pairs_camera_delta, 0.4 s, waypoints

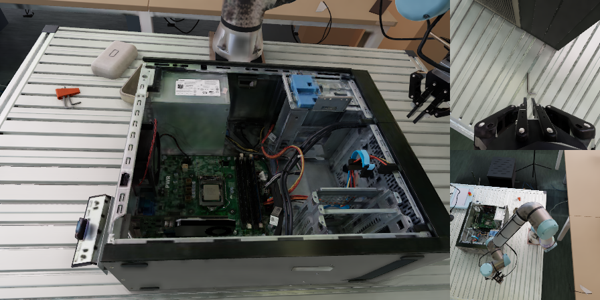R 454 -83 648, -10 59 80, -54 -71 46, 14. Camera 484, 10 -60 -80

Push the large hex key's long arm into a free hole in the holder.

position x=-26 y=+41 z=+29 rotation rx=+0.1 ry=-0.1 rz=+0.0 grip=-1
